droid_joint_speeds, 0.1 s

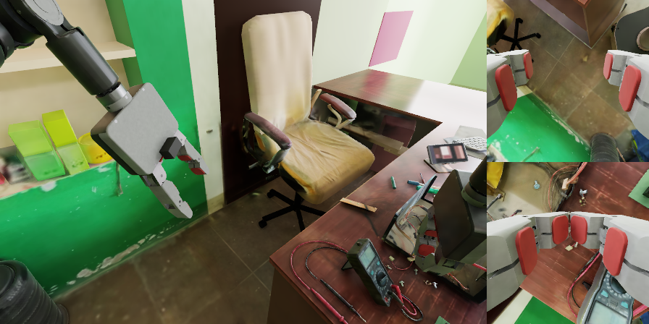R joints -35 69 -135 117 52 -135 -4, 408 -448 71, 16 -17 -97, -90 38 -22, 7. L joints -57 100 107 -48 -38 -93 -72, 501 125 216, 18 -33 -93, -93 24 -27, 106. Torso joints 35. Base. Camera 73 2 607, 82 0 -58, 0 -100 0

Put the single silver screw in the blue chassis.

[0.07, -0.08, -0.07, 0.05, 0.07, -0.02, 0.65, 0.93, 0.00, 0.00, 0.00, 0.00, 0.00, 0.00, 0.00, 0.00, 0.000, 0.000, 0.000, 0.00]
